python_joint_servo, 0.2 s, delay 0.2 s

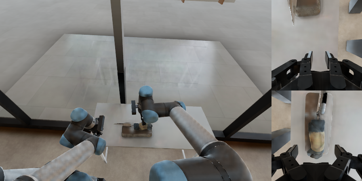R joints -170 -90 120 -120 -90 -87, 410 -42 200, 0 1 -100, 99 13 0, 76. L joints -197 -105 149 -147 -99 70, 334 246 135, 16 -21 -96, -99 -4 -15, 28. Camera -68 2 1003, 68 2 -73, 5 -100 3
right.servo_j([-2.963, -1.572, 2.091, -2.090, -1.567, -1.526])
right.gripper.move(0.076)
left.servo_j([-3.436, -1.828, 2.609, -2.569, -1.731, 1.230])
left.gripper.move(0.028)

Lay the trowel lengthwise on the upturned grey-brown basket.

right.servo_j([-2.966, -1.575, 2.090, -2.089, -1.567, -1.528])
